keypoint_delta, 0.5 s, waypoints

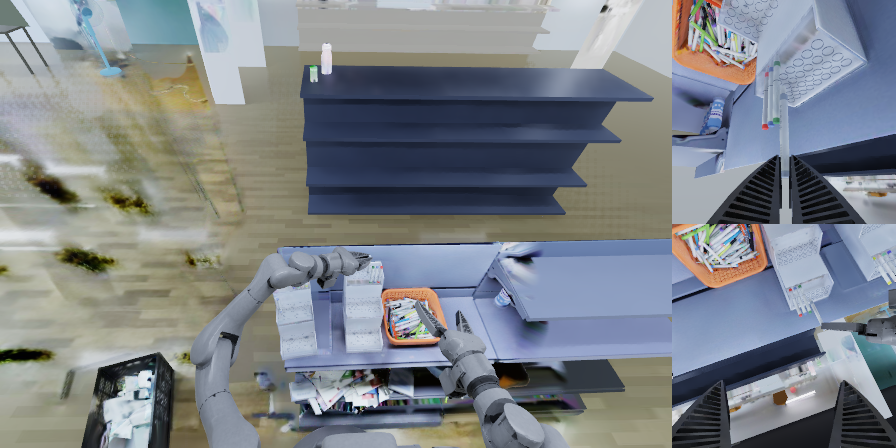R 297 763 421, -7 36 93, -95 -32 5, 119. L 133 885 693, 69 50 53, -60 -1 80, 9. Camera 1309, 1 71 70, 100 -2 0

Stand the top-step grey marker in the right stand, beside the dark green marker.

L501542500502503496496503504
